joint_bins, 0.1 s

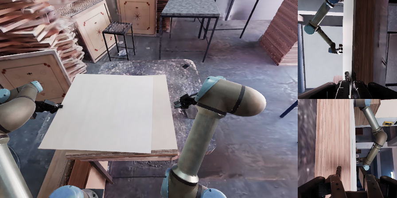R joints 63 -40 76 -47 -43 -80, 574 -202 80, -28 95 -12, 0 12 99, 35. L joints 126 -30 54 -33 -147 83, 532 563 98, 6 -99 -9, 0 9 -100, 5. Camera -60 -54 895, 64 3 -77, 3 -100 -2

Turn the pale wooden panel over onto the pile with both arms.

128 128 128 128 128 128 102 127 125 132 126 127 128 1
